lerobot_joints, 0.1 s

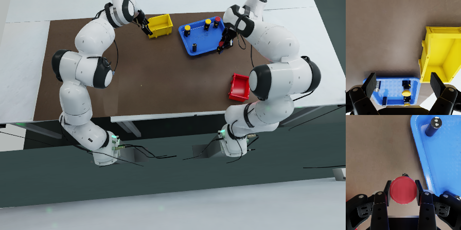R joints -16 -8 13 -131 22 123 -101, 499 -361 158, 1 29 -96, 100 -3 0, 40. L joints -48 23 24 -94 -37 126 -106, 645 76 166, 10 -42 -90, 97 23 1, 87. Camera -243 -16 1138, 30 -2 -95, -6 -100 0
{"right_j1.pos": -15.9, "right_j2.pos": -8.3, "right_j3.pos": 13.1, "right_j4.pos": -130.6, "right_j5.pos": 22.4, "right_j6.pos": 122.7, "right_j7.pos": -101.1, "right_grip.pos": 46, "left_j1.pos": -48.4, "left_j2.pos": 23.0, "left_j3.pos": 24.1, "left_j4.pos": -94.0, "left_j5.pos": -37.2, "left_j6.pos": 125.6, "left_j7.pos": -106.1, "left_grip.pos": 99}

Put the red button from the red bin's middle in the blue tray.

{"right_j1.pos": -13.6, "right_j2.pos": 8.2, "right_j3.pos": 15.6, "right_j4.pos": -114.7, "right_j5.pos": 18.4, "right_j6.pos": 125.4, "right_j7.pos": -92.9, "right_grip.pos": 1, "left_j1.pos": -48.4, "left_j2.pos": 23.0, "left_j3.pos": 24.1, "left_j4.pos": -94.0, "left_j5.pos": -37.2, "left_j6.pos": 125.6, "left_j7.pos": -106.1, "left_grip.pos": 100}
